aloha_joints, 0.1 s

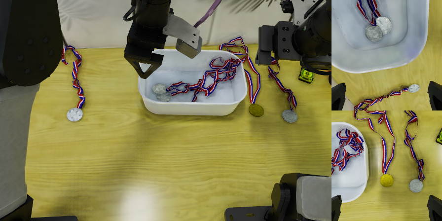R joints -9 71 55 -52 -4 -2, 275 -261 163, 38 1 -92, -9 -99 -5, 89. L joints -38 121 109 -82 -4 65, 320 -2 136, -1 9 -100, -97 22 3, 88. Camera -86 -3 556, 54 -5 -84, -5 -100 3
[-0.655, 2.117, 1.909, -1.424, -0.063, 1.142, 0.98, -0.160, 1.236, 0.967, -0.916, -0.074, -0.042, 0.99]

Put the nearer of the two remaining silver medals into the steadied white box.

[-0.647, 2.087, 1.919, -1.443, -0.067, 1.155, 0.99, -0.161, 1.231, 0.993, -0.913, -0.152, -0.038, 1.00]
